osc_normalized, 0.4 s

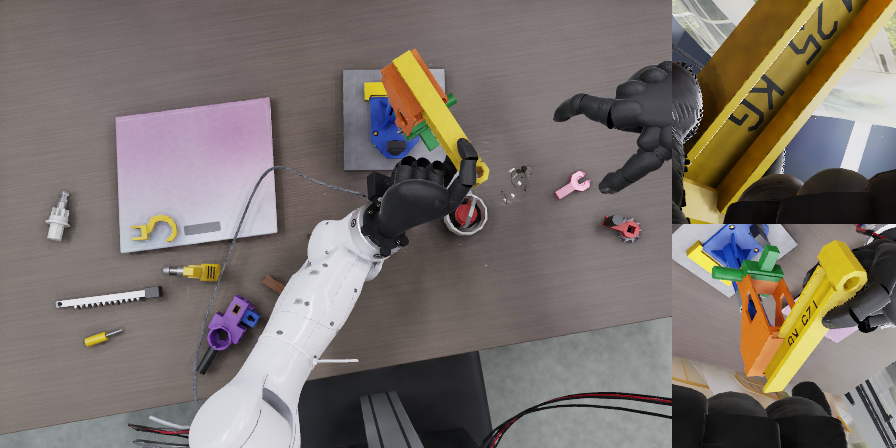R 448 -262 390, -40 67 -63, -92 -30 26, 73, tips -18 -97 203, -8 -192 200, -3 -123 118, 10 -123 107, 23 -120 99. L 488 -132 270, 60 -80 1, 2 3 100, 32, tips -24 118 198, -23 162 196, -27 122 116, -12 121 111, 6 120 104. Camera 347 50 1167, 8 -1 -100, -16 -99 0

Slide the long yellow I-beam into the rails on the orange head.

[0.000, 0.000, 0.000, 0.000, 0.000, 0.000, -0.61, 0.000, 0.000, 0.000, 0.000, 0.000, 0.000, 0.000, 0.000, 0.000, 0.000, 0.000, 0.000, 0.000, 0.000, 0.000, 0.005, -0.001, 0.000, -0.003, -0.002, -0.004, 0.16, -0.014, -0.013, 0.004, 0.000, 0.000, 0.000, 0.000, 0.000, 0.000, 0.000, 0.000, 0.000, 0.000, 0.000, 0.000]
